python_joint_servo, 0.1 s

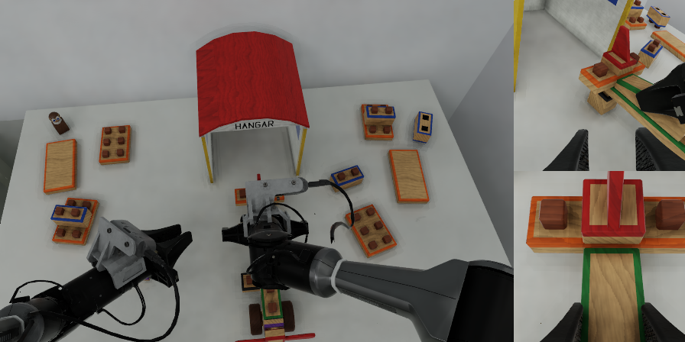R joints 54 109 -69 -48 43 89, 326 -8 76, 59 -2 -81, -2 -100 0, 31. L joints 3 93 -20 65 -62 -41, 294 138 128, 58 -75 -33, -66 -67 35, 27. Camera 31 36 772, 50 -6 -86, -11 -99 0
right.servo_j([0.944, 1.911, -1.198, -0.831, 0.745, 1.555])
right.gripper.move(0.031)
left.servo_j([0.046, 1.623, -0.348, 1.139, -1.077, -0.712])
left.gripper.move(0.027)

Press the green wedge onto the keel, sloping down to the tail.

right.servo_j([0.937, 1.941, -1.181, -0.821, 0.735, 1.557])
right.gripper.move(0.000)
left.gripper.move(0.028)
